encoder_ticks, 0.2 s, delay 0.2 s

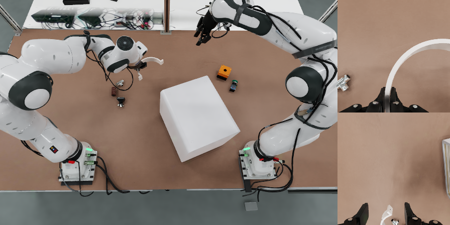R joints 17 9 12 -99 18 117 103, 546 -157 362, 1 34 -94, -99 -14 -6, 55. L joints -42 5 3 -132 23 150 -58, 480 187 188, 33 -2 -94, 2 -100 2, 10. Camera -220 21 1130, 40 -2 -92, -1 -100 2
2238,2146,2181,927,2255,3377,3218,55,1574,2100,2085,551,2315,3755,1386,10

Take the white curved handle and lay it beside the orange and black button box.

2273,2170,2196,901,2281,3477,3360,55,1528,2165,2056,654,2342,3678,1285,0
